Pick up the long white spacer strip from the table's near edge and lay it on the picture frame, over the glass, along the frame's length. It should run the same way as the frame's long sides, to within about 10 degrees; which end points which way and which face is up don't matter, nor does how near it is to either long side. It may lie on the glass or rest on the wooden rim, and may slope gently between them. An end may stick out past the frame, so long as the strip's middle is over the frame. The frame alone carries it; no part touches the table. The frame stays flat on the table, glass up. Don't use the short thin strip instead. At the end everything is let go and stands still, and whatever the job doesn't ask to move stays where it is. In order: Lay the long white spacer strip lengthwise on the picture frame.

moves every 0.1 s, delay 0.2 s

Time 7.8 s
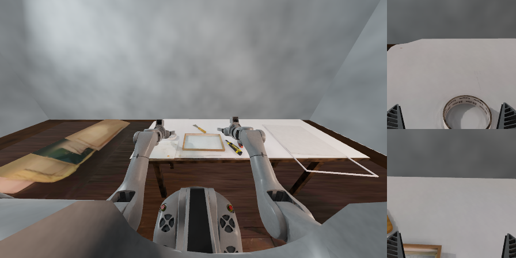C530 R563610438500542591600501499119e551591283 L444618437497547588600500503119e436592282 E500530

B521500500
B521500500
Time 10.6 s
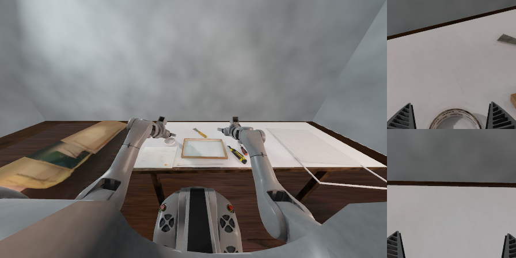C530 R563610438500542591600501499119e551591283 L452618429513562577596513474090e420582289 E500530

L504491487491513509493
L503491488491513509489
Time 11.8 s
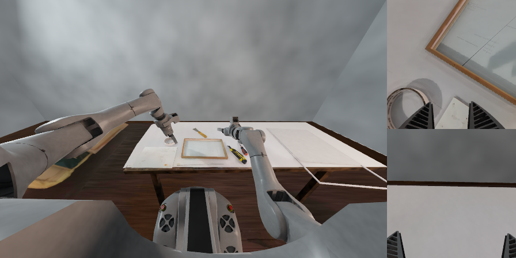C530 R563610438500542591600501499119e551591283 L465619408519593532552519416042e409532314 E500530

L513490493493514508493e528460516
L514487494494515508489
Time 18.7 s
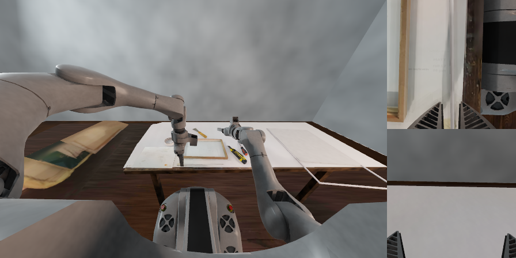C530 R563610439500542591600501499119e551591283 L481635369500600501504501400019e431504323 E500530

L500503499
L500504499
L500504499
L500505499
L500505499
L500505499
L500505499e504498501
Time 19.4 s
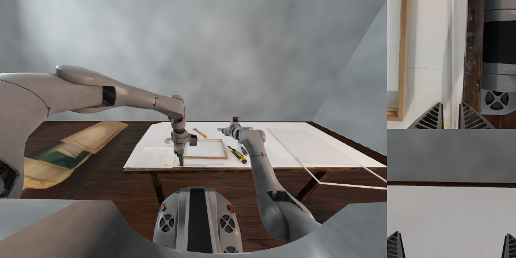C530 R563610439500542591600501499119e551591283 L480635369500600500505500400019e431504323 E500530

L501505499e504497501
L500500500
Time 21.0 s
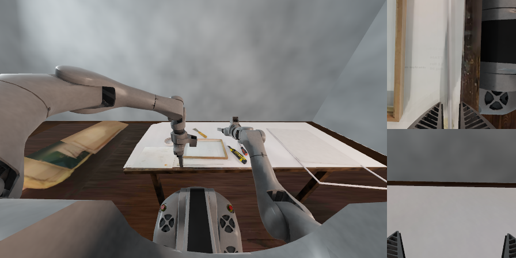C530 R563610439500542591600501499119e551591283 L480636368500600500505500400019e430505323 E500530

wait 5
L500502500
L500502500
L500502500
L500502500
L500502500
L500502500
L500502500
L500502500
L500502500
L500502500
L500502500
L500502500
L500502500
L500502500
L500502500499499500486
L500502500499499500486
L500502499
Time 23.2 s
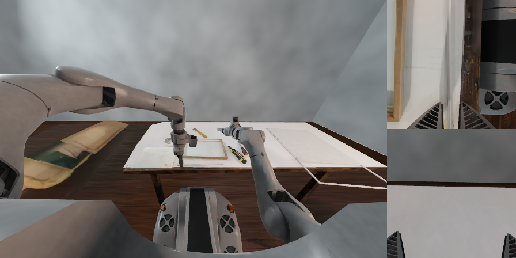C530 R563610439500542591600501499119e551591283 L480636368500600500505500400014e430505323 E500530

L501501498
L501501498
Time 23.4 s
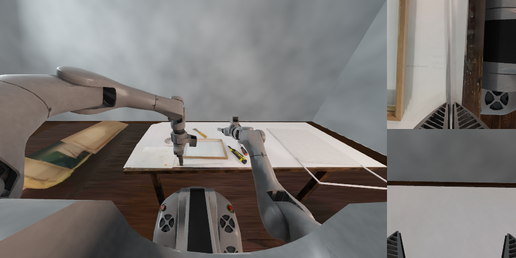C530 R563610439500542591600501499119e551591283 L480637369500600500506500400003e431505323 E500530

L501501498
L501501498
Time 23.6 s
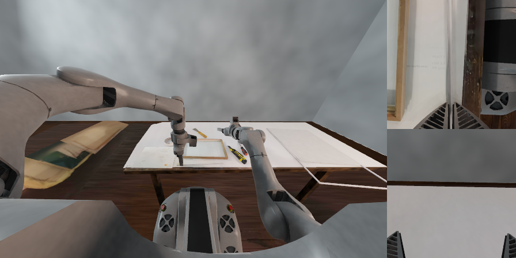C530 R563610439500542591600501499119e551591283 L480637369500600500506500400003e431505323 E500530

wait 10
L500497499
L500494499
L500487499
L499480503
L498474510502501501500
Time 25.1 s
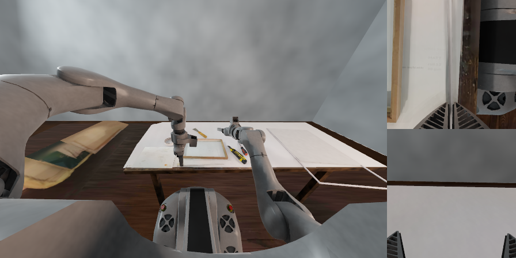C530 R563610439500542591600501499119e551591283 L480636367500600499506499400003e431505323 E500530

L499470516
L500477530502502501500
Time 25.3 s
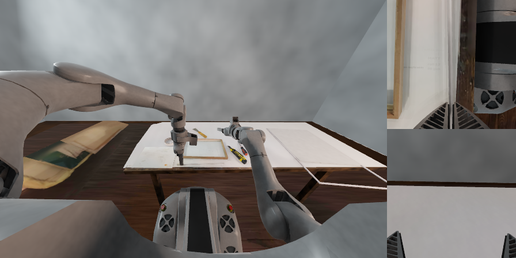C530 R563610439500542591600501499119e551591283 L480632367500600498505498400003e431502323 E500530

L501485540502502502500
L502492542502503502500
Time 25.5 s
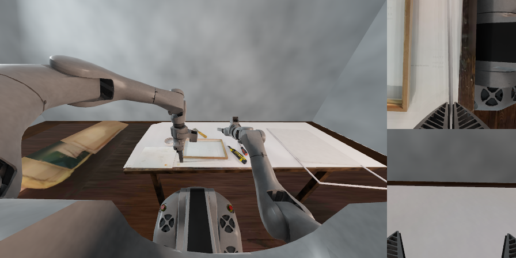C530 R563610439500542591600501499119e551591283 L480628370499600498504498400003e432499322 E500530

L504494541502503501500
L503498539501503501500
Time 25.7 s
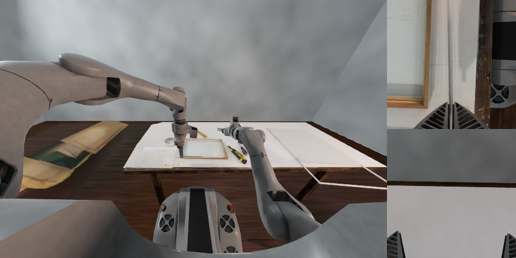C530 R563610439500542591600501499119e551591283 L480626377498600499503499400004e437499323 E500530

L502501533
L502501523
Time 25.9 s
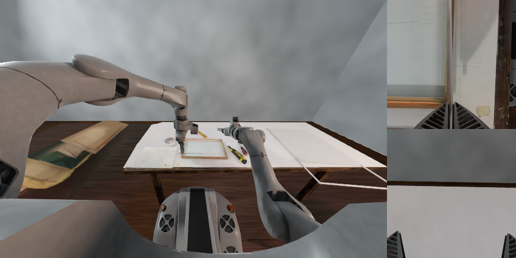C530 R563610439500542591600501499119e551591283 L481625385497600500501500400004e443500324 E500530

L502504518501501501500
L500506517501502502500e525511501
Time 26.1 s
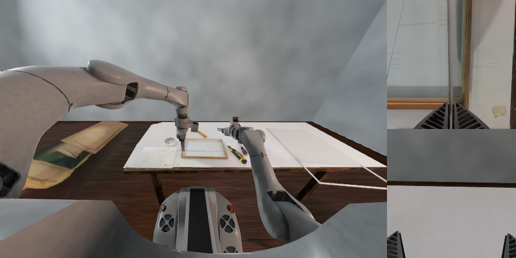C530 R563610439500542591600501499119e551591283 L481625391497600500500500400004e449503325 E500530

L500506514e525512500
L504503511
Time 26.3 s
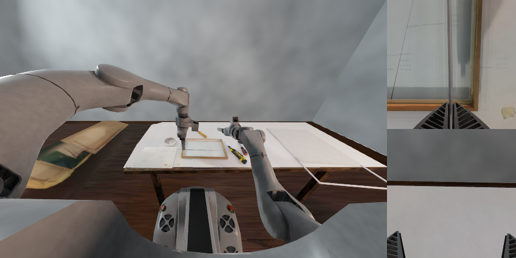C530 R563610439500542591600501499119e551591283 L481626394496600500499500400004e453505325 E500530

L503504507
L500506505
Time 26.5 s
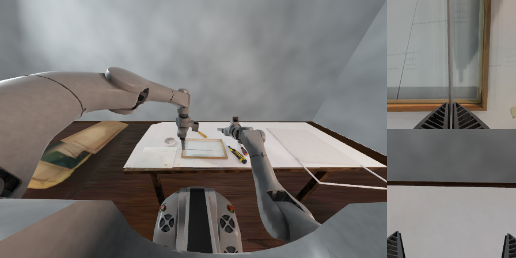C530 R563610439500542591600501499119e551591283 L481627397495600500498500400004e457507325 E500530

L499506504
L499506504
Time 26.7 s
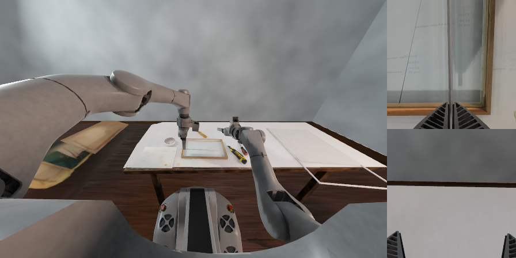C530 R563610439500542591600501499119e551591283 L482628398496600500498500400004e459509325 E500530

L498506503
L498506502
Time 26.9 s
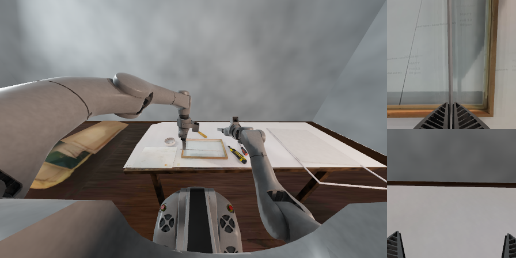C530 R563610439500542591600501499119e551591283 L482629398496600500498500400004e460510325 E500530

L498503502e508502499
L498501503e507501499
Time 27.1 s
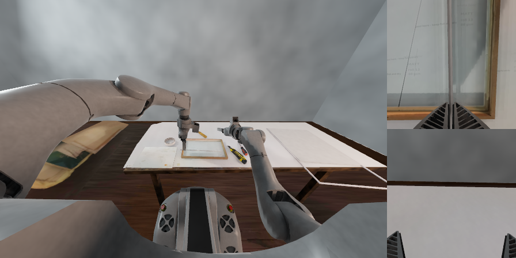C530 R563610439500542591600501499119e551591283 L482631398496600500498500400004e461511325 E500530

L500496505
L500497505
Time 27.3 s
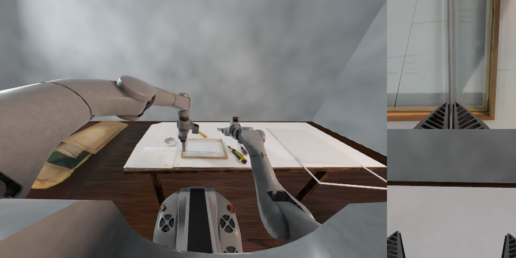C530 R563610439500542591600501499119e551591283 L481632398496600499498499400004e462512325 E500530

L500497505
L500497504
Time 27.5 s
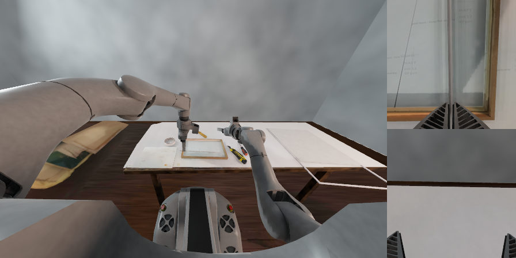C530 R563610439500542591600501499119e551591283 L482632398496600499498499400004e462512325 E500530

L499498503
L499498503
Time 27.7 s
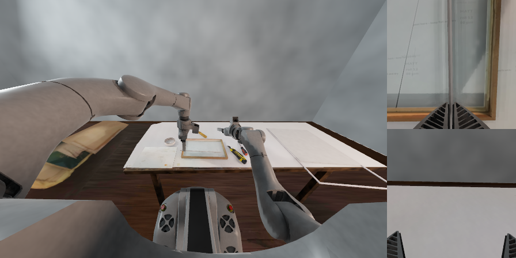C530 R563610439500542591600501499119e551591283 L482632398496600500498500400004e463512325 E500530

L499498503
L499499502
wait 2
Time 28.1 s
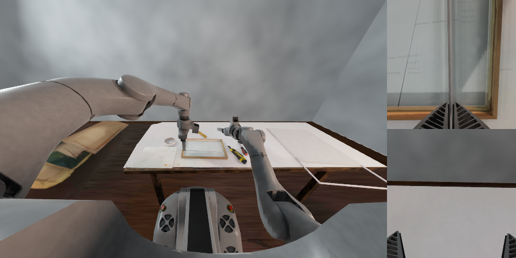C530 R563610439500542591600501499119e551591283 L482632399495600500498500400004e463512325 E500530

hold
L500500500499500500517
L500500500499500500517
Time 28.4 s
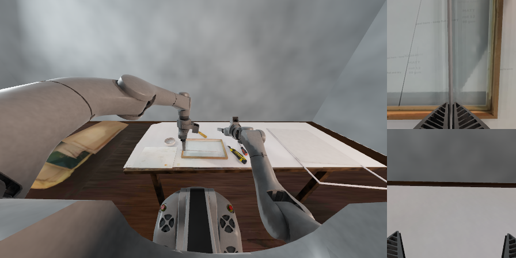C530 R563610439500542591600501499119e551591283 L481631399495600500498500400004e463512325 E500530

L501503498500500500510
L501504497
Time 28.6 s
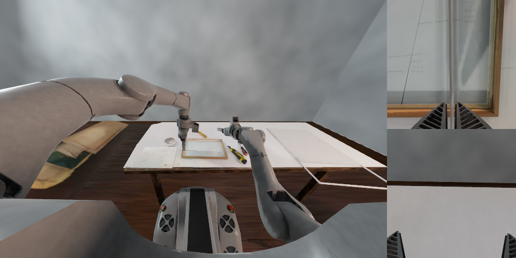C530 R563610439500542591600501499119e551591283 L481631399495600501498500400010e463512324 E500530

hold
L500498501
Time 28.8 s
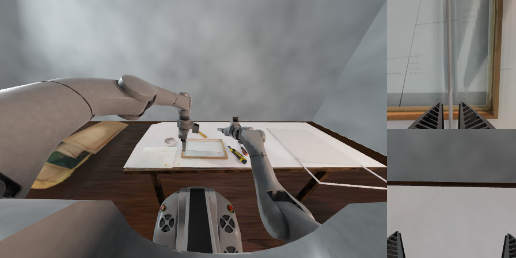C530 R563610439500542591600501499119e551591283 L482631399495600501497500400019e463512325 E500530

L502495499
L501490500
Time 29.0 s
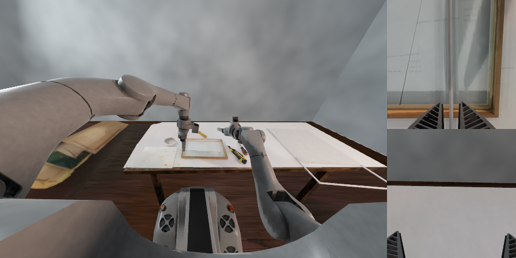C530 R563610439500542591600501499119e551591283 L481631399495600501498501400019e463512325 E500530

L500482501500500500517
L500476501500500500517
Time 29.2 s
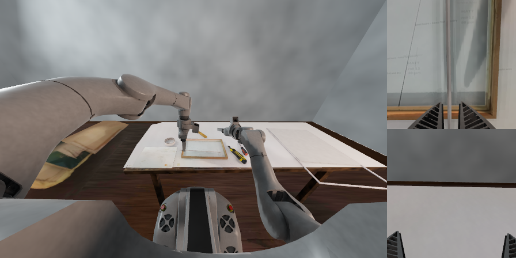C530 R563610439500542591600501499119e551591283 L482631399495600500498500400019e463511325 E500530

L498473500500500500510
L496472499
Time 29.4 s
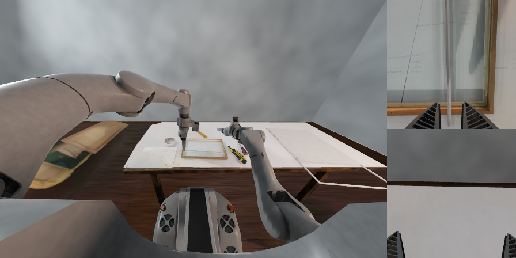C530 R563610439500542591600501499119e551591283 L482628398495600500497500400026e462509324 E500530

L493473496
L491474494
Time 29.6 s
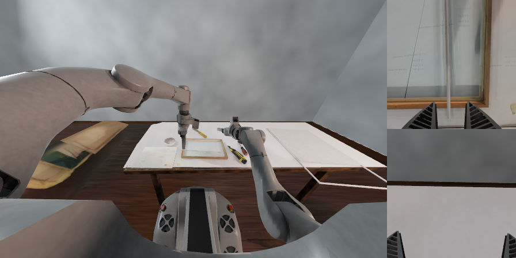C530 R563610439500542591600501499119e551591283 L481622398495600500497500400035e460505324 E500530

L493483498
L497492502e500491498
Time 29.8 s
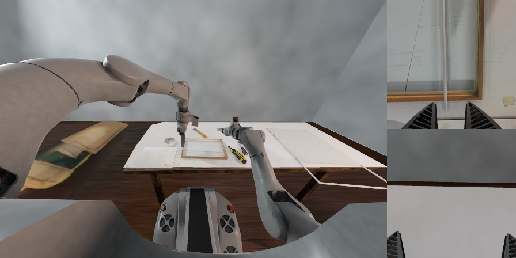C530 R563610439500542591600501499119e551591283 L481618397495600499497499400035e459501324 E500530

L499499501e504496499
L500498503
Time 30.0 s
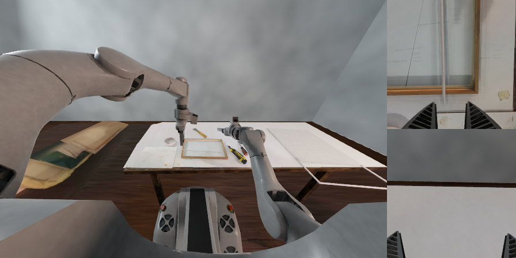C530 R563610439500542591600501499119e551591283 L479614396495600500497499400035e456498323 E500530

L500499502
hold
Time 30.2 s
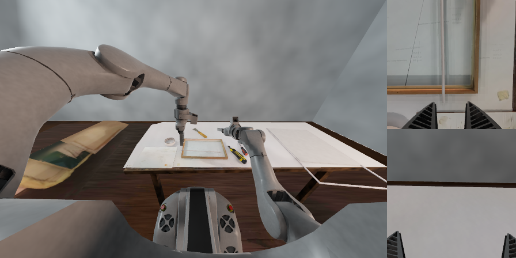C530 R563610439500542591600501499119e551591283 L479614396495600500498499400035e457497323 E500530

hold
hold
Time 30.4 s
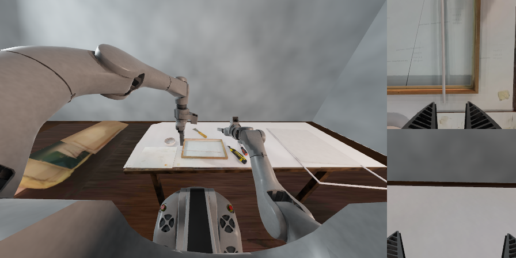C530 R563610439500542591600501499119e551591283 L479614396495600500498500400035e457497323 E500530

hold
hold
hold
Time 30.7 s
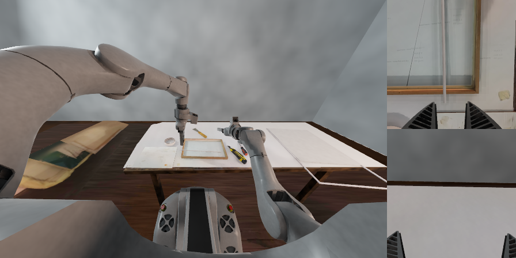C530 R563610439500542591600501499119e551591283 L479614396495600500498500400035e457497323 E500530

hold
hold
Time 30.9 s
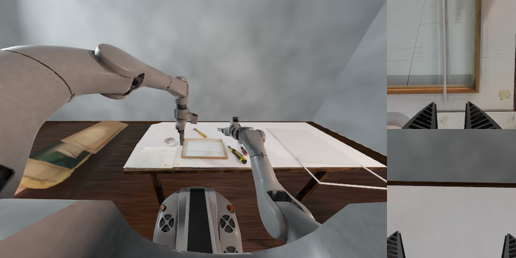C530 R563610439500542591600501499119e551591283 L479614396495600500498500400035e457497323 E500530

hold
hold
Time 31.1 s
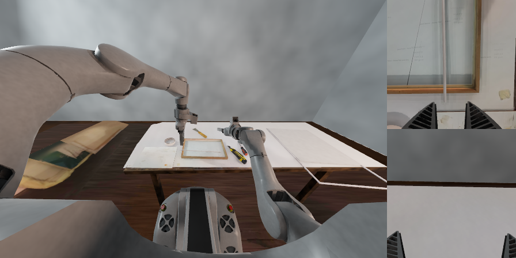C530 R563610439500542591600501499119e551591283 L479614396495600500498500400035e457497323 E500530

hold
hold
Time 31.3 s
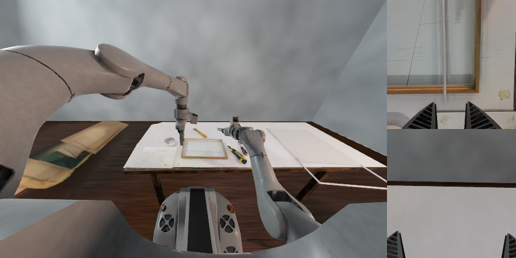C530 R563610439500542591600501499119e551591283 L479614396495600500498500400035e457497323 E500530

hold
hold
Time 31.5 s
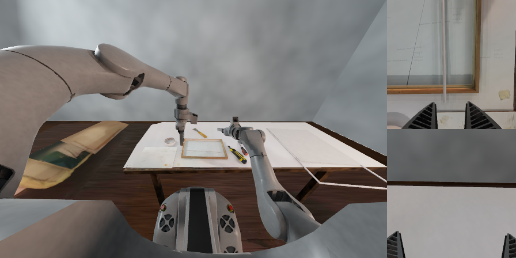C530 R563610439500542591600501499119e551591283 L479614396495600500498500400035e457497323 E500530

hold
hold
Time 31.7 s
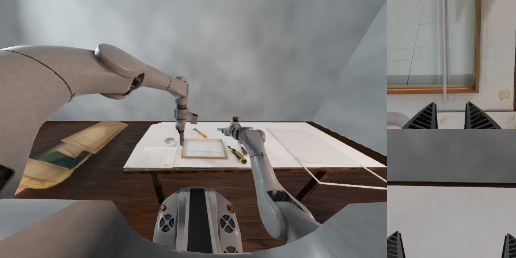C530 R563610439500542591600501499119e551591283 L479614396495600500498500400035e457497323 E500530

hold
hold
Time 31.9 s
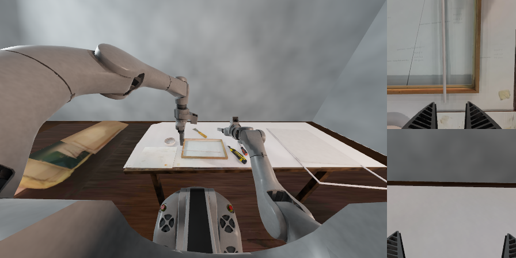C530 R563610439500542591600501499119e551591283 L479614396495600500498500400035e457497323 E500530

done
